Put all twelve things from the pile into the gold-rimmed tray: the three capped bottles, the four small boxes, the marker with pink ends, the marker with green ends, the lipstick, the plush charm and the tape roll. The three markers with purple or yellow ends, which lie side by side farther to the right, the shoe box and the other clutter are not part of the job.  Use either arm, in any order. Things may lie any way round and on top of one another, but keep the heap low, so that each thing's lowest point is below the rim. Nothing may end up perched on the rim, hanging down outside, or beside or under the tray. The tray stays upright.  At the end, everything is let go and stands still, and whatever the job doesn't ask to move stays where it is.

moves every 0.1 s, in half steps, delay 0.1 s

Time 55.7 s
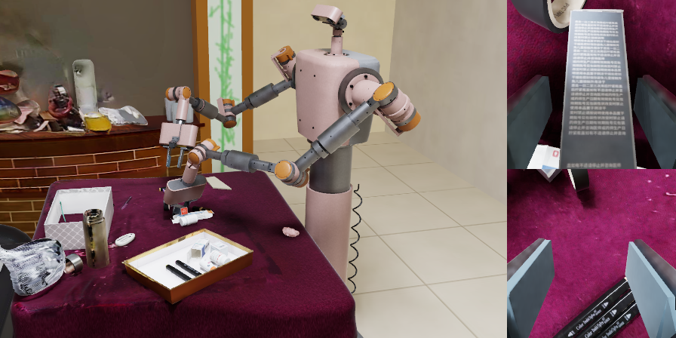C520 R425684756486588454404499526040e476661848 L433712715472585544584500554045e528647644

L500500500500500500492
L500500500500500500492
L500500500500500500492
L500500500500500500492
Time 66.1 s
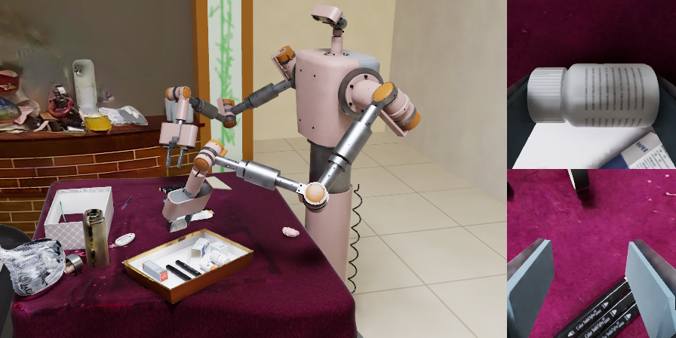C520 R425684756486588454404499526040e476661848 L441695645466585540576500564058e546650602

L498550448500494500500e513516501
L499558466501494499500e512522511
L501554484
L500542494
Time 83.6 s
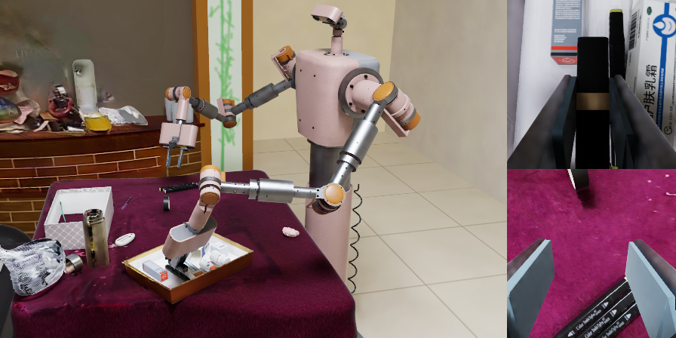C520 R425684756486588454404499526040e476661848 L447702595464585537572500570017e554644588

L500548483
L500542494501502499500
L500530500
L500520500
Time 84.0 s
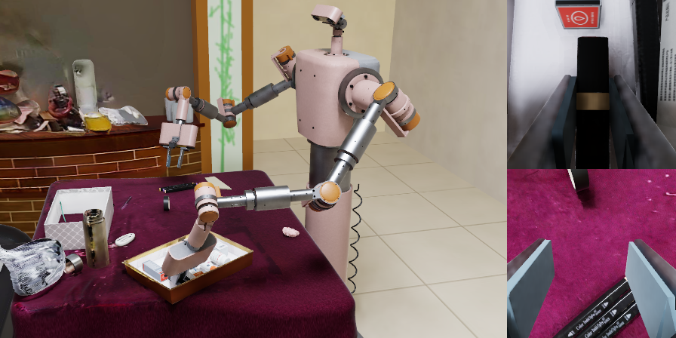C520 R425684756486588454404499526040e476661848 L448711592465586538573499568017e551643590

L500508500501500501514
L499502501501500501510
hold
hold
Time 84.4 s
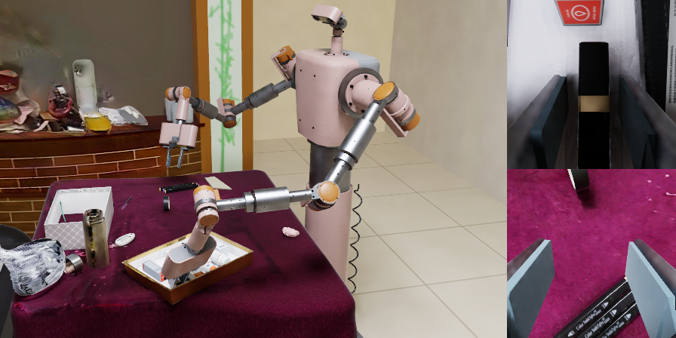C520 R425684756486588454404499526040e476661848 L447712592464585539573499568027e551643590

hold
hold
L500488500
L500474500
L497450509500502503500
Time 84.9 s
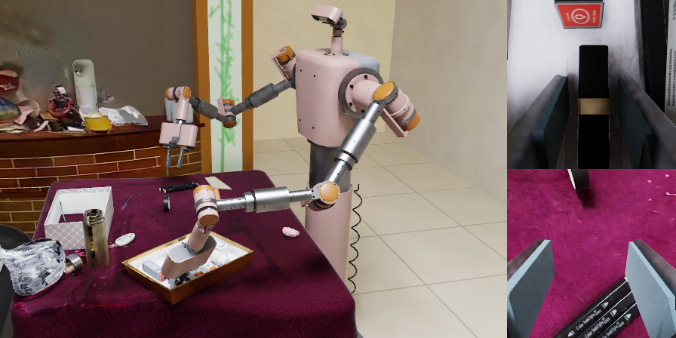C520 R425684756486588454404499526040e476661848 L447711592464585539573499568027e551643590

L496430518501504504500
L490430554502508507512
L482438585502510507512
L478462607502510507519
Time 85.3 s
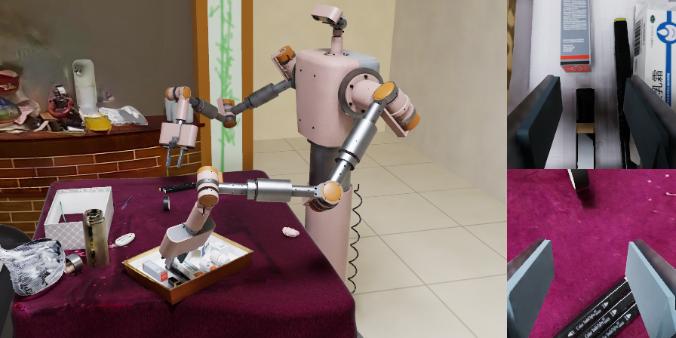C520 R425684756486588454404499526040e476661848 L445698599462583541575501566037e552643589

L477482619503510508516
L477496625503510508500e485542553
L476500624503510508500e483542558
L476500624503508508500
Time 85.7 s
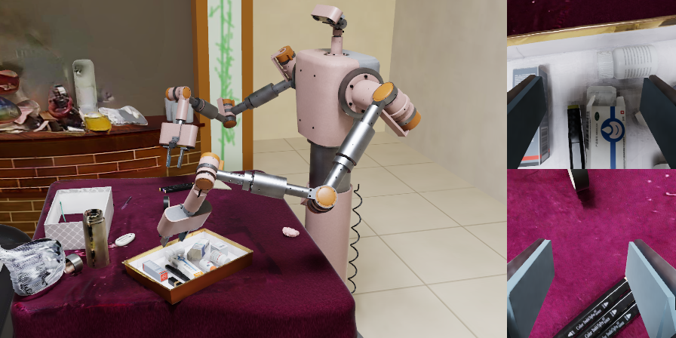C520 R425684756486588454404499526040e476661848 L440694623461580545579504561054e550649596

L477500625503508508500
L478500623503510508500
L476500624503510508500
L477500622503508508500
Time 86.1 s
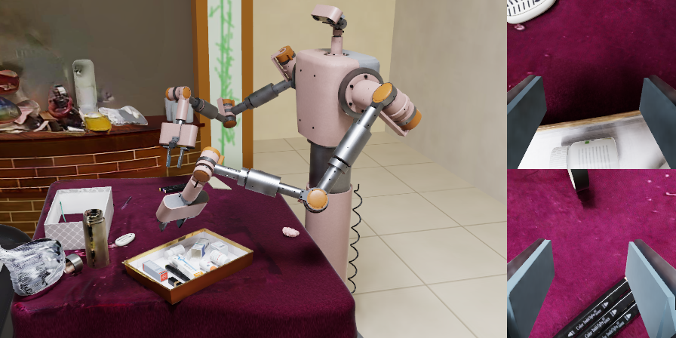C520 R425684756486588454404499526040e476661848 L435694648459577549582508556054e546654607

L477500622503508508500
L478500623500510508500
L478498623502508507500
L477498625503508508500
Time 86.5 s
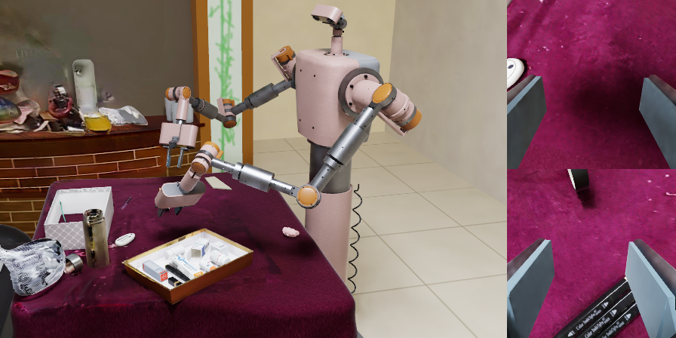C520 R425684756486588454404499526040e476661848 L430694673457573553585512552054e541657619

L477500622503508508500
L478500623503508508500
L478500623502508510500
L477502619502508510500e470474546
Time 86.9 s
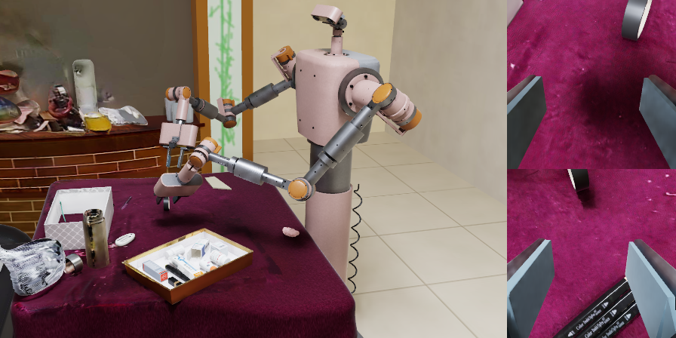C520 R425684756486588454404499526040e476661848 L425694698455570556586517548054e536656633

L480502614503508508500e468466539
L483504589500506506500
L487506574499504504500
L491510550
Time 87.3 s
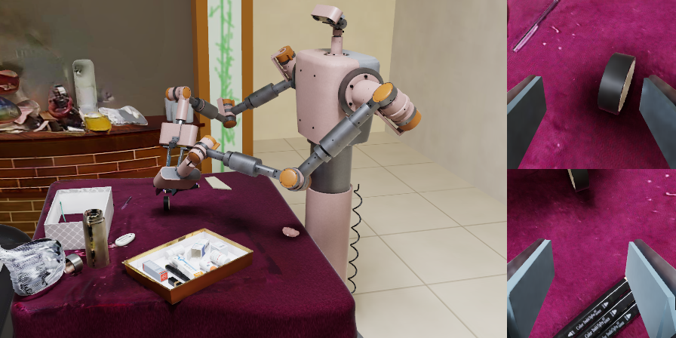C520 R425684756486588454404499526040e476661848 L421695719454567559587521544054e531652642

L496512530501502501500e486480500
L497506514e490482487
L501506501
hold
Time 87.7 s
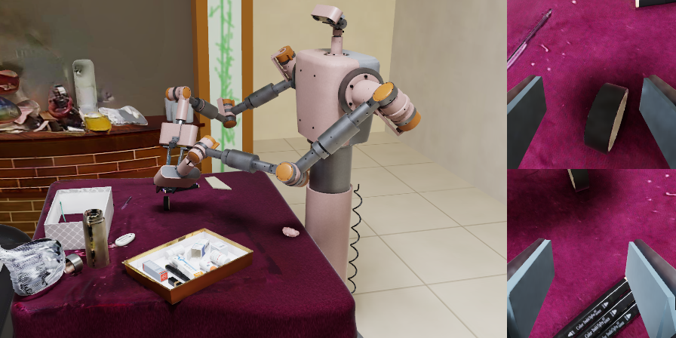C520 R425684756486588454404499526040e476661848 L420696726454565560588522543054e529649645

hold
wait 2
L500512497
L500524494
L500538494
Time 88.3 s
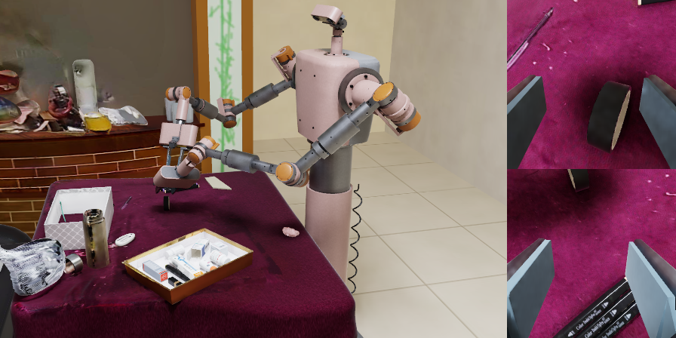C520 R425684756486588454404499526040e476661848 L420697725454565560588522543054e529649645

L500550497
L500548497
L500540500e497496503
L500528500e496494499
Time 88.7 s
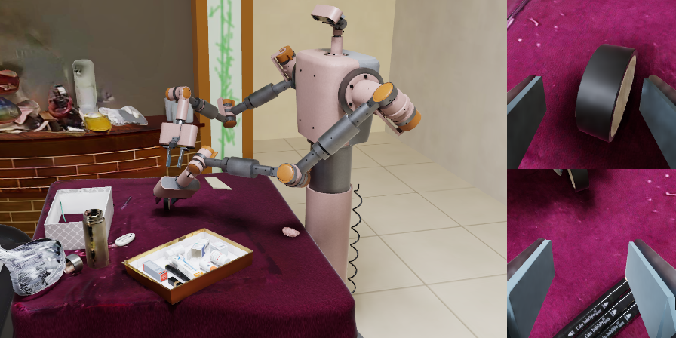C520 R425684756486588454404499526040e476661848 L420707724454566560588522543054e530650646

L501520499
L500508500
hold
hold
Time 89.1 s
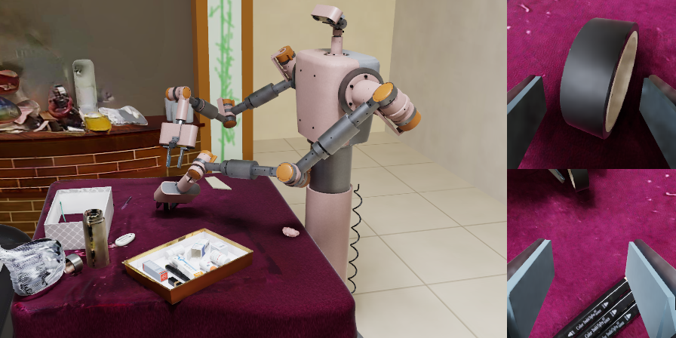C520 R425684756486588454404499526040e476661848 L420710723454566560587522543054e529650646

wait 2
L500500500500500500495
L500500500500500500495
L500500500500500500492
L500500500500500500492
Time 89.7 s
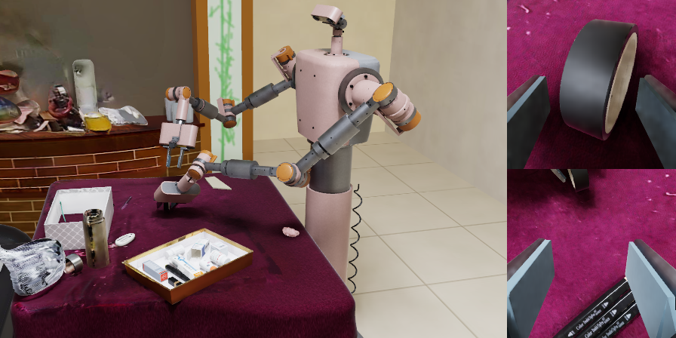C520 R425684756486588454404499526040e476661848 L420710723454566560588522543047e529650646

L500500500500500500492
L500500500500500500492
L500500500500500500492
L500500500500500500492
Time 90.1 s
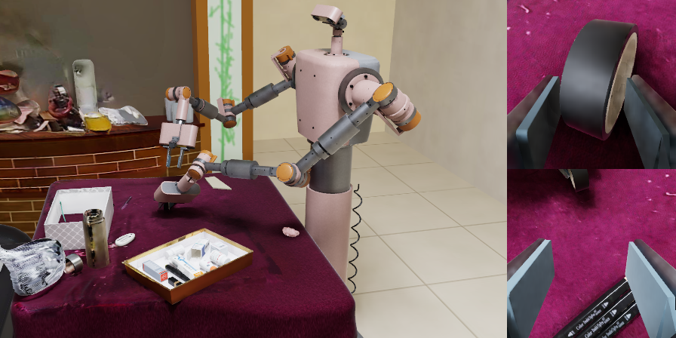C520 R425684756486588454404499526040e476661848 L420710723454566560588522543034e529650646

L500500500500500500492
L500500500500500500492
L500500500500500500492
L501500501500500500492
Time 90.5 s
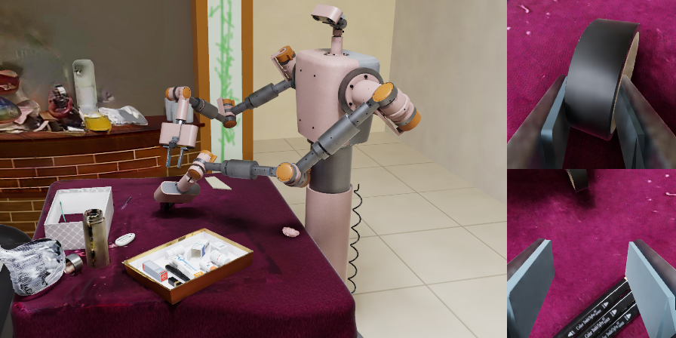C520 R425684756486588454404499526040e476661848 L420710723454566560587522543022e529650646

L500500500500500500492
L500500500500500500495
L500486500500500500495
L500472500500500500506
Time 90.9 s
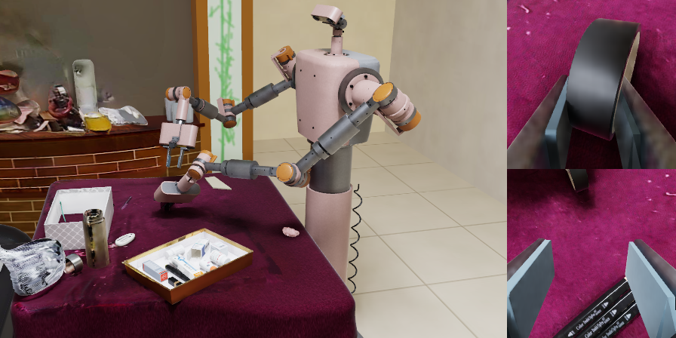C520 R425684756486588454404499526040e476661848 L420710724454566560587522543020e529649646

L500444494
L500420489
L503424448499500501500
L508436408499498501500
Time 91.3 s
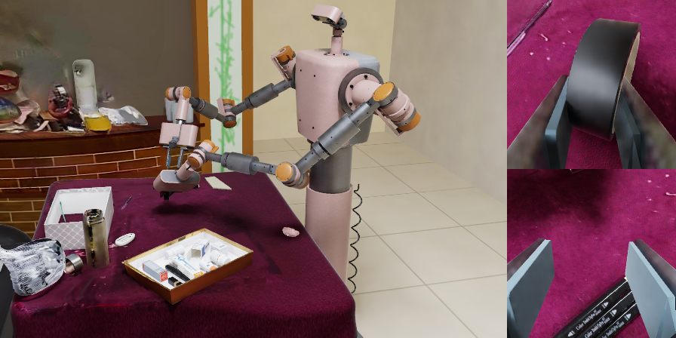C520 R425684756486588454404499526040e476661848 L420697722454565560587521543020e529648640

L510466380
L511490367499496501500
L513498368
L513502365500496500500
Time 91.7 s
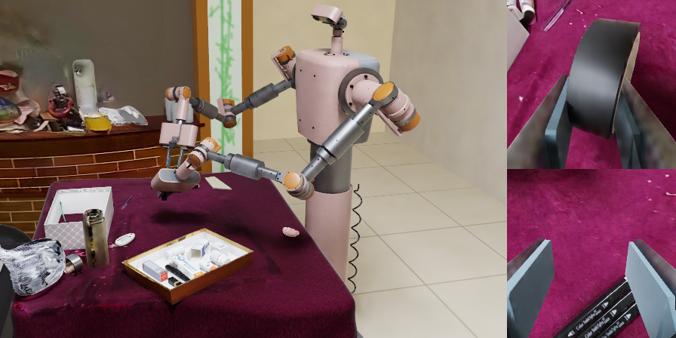C520 R425684756486588454404499526040e476661848 L422691698452565559586523545020e534649623

L511500367
L513500368501496499500
L514500367e537506447
L513500368500496500500e534506455
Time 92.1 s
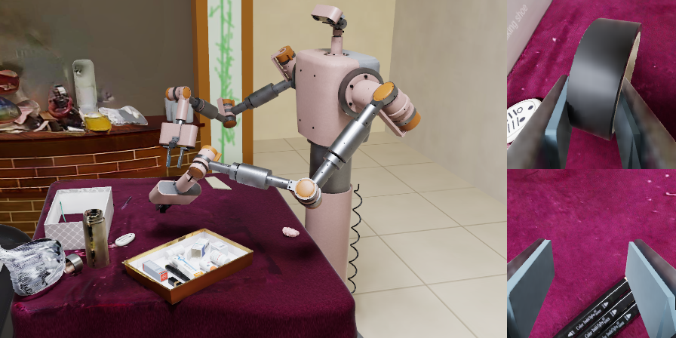C520 R425684756486588454404499526040e476661848 L425691671451565558586523546020e541649608

L512500370500494500500
L512500370
L512502372501494499500
L510502380501494499500
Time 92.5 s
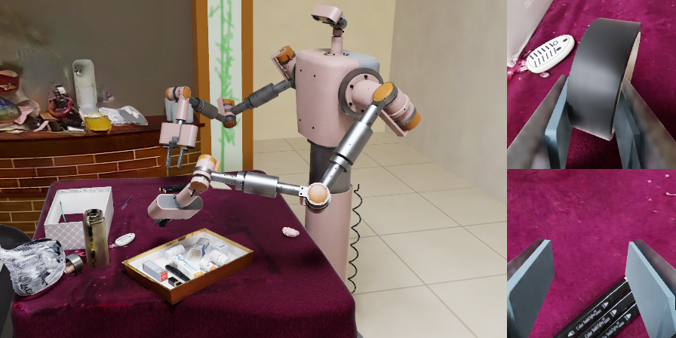C520 R425684756486588454404499526040e476661848 L428691645450565557585523548020e547648599

L511514397
L510526409e506500494
L506540436501496499500e503508506
L503550456
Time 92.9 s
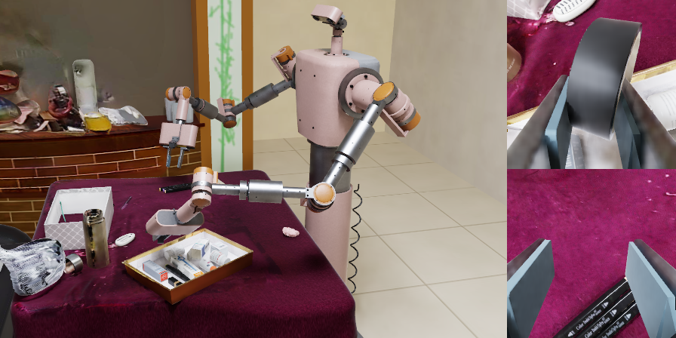C520 R425684756486588454404499526040e476661848 L430695624449565556584523549020e549646595

L502548480
L503542491
L501530499
L500520500
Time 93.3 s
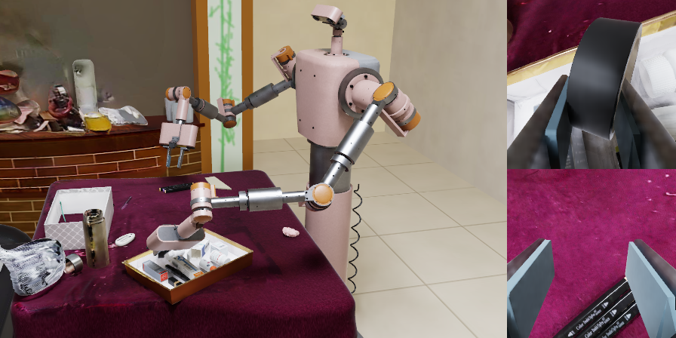C520 R425684756486588454404499526040e476661848 L431704620449566556584523550020e548647596

L500510500500498500514
L500502500500498500510
hold
hold
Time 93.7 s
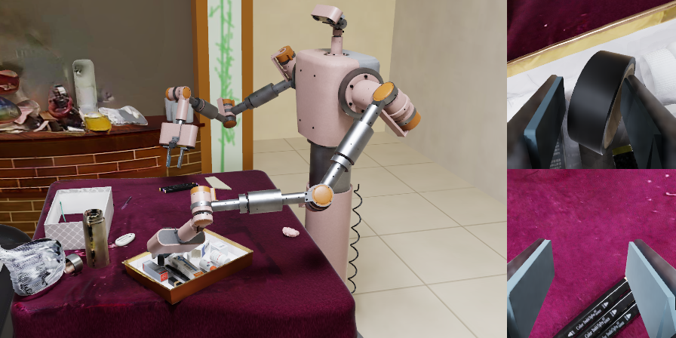C520 R425684756486588454404499526040e476661848 L430706621449565556584522550031e548648597

hold
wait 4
L500488500499500499500
L500476500500498497500
L520458511497496492505
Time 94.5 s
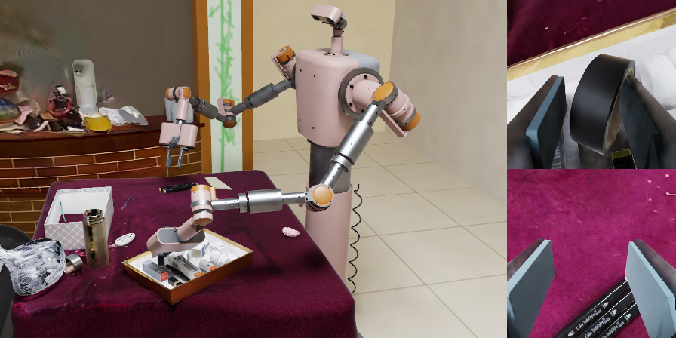C520 R425684756486588454404499526040e476661848 L430705621449565556583521551030e549648596

L541446520494494483505
L574460538488494478522
L600476549487492473520
L611488557487490473515e552524478
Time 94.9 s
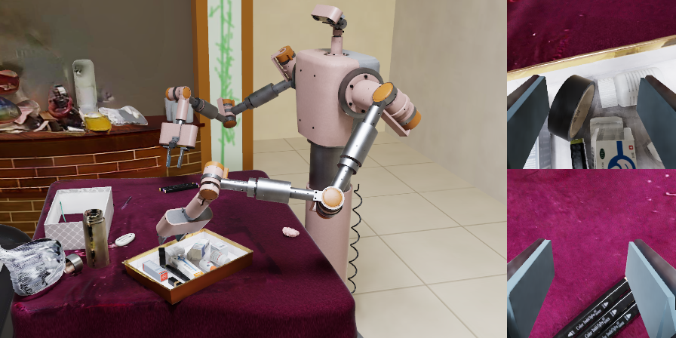C520 R425684756486588454404499526040e476661848 L441695627455574549581511557053e555649590

L614500557485490472511e542528491
L613502559485488475500
L611502557485488475500
L613502559484488473500
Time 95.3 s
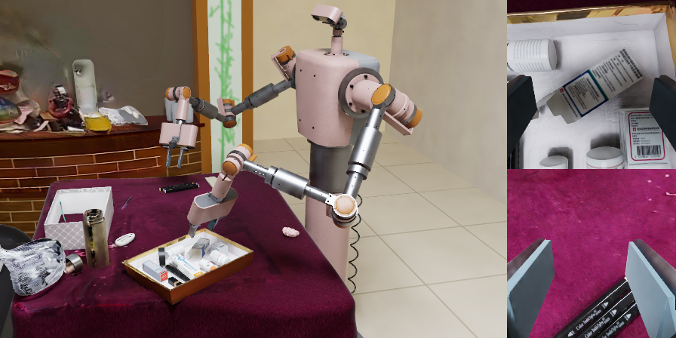C520 R425684756486588454404499526040e476661848 L464695638468587538575499566065e563653587

L611500557484486473500
L612500560484488476500
L610500561484486476500e489530537
L613502561483486475500e483536550
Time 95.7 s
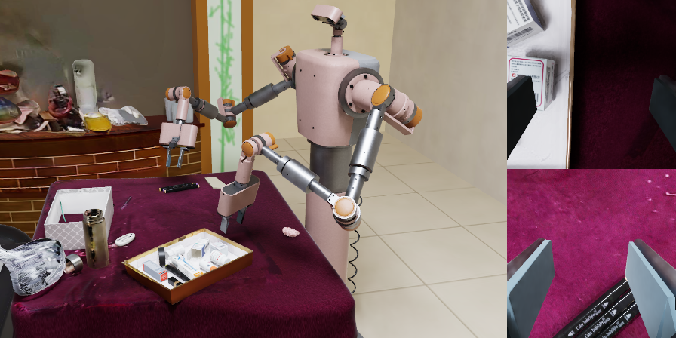C520 R425684756486588454404499526040e476661848 L488695649482596524565493575065e564655589

L610500561483486478500
L610498561483486478500
L612500560483486478500
L606502557481486479500e491564605
